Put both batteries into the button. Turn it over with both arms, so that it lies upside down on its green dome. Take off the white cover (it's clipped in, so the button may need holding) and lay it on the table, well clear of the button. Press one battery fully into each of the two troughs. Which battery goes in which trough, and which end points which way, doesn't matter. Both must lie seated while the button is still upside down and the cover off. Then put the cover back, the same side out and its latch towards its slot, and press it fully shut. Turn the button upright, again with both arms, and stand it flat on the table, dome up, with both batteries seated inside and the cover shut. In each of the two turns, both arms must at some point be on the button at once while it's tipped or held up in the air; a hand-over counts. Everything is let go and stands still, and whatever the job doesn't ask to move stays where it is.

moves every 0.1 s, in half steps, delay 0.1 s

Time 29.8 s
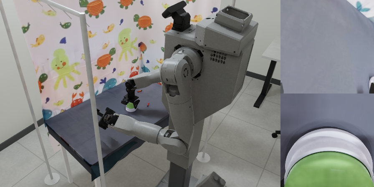C534 R480824670500600500419500558078e582733662 L434789596461549578548439563089e553755506 E500549

R497462500504486529490 L534504513515500487500e503498463
R503462500505484534490 L535508504513502488500
R515472497504486529490 L532512499512500489500
R509472489505484531490 L535506512513500488500e511496475
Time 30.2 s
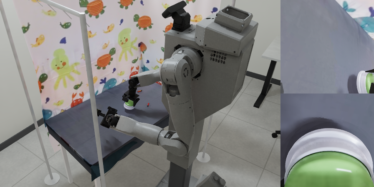C534 R477816669481598502415482550078e591732664 L440788599465543583543429555089e554755503 E500549

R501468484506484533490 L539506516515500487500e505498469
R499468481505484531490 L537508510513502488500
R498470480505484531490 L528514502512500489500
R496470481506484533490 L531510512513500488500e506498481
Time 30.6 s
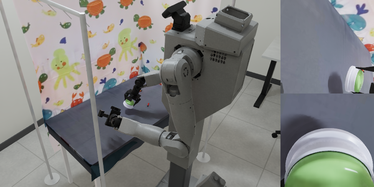C534 R475809664455589500418458539078e604732665 L447788603470536588536419546089e556755499 E500549

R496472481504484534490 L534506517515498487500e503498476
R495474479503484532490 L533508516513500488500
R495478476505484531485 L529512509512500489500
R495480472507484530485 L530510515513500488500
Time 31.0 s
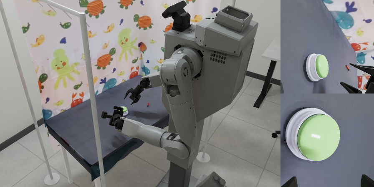C534 R472802659434575497427437528063e612732664 L453788607472529592530412537089e557754497 E500549

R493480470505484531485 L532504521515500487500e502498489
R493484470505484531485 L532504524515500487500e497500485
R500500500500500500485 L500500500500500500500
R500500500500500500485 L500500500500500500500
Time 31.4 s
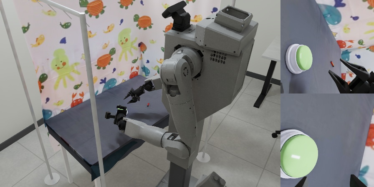C534 R471800654424565493436427521035e616732663 L458788611475523594523407529089e558754497 E500549

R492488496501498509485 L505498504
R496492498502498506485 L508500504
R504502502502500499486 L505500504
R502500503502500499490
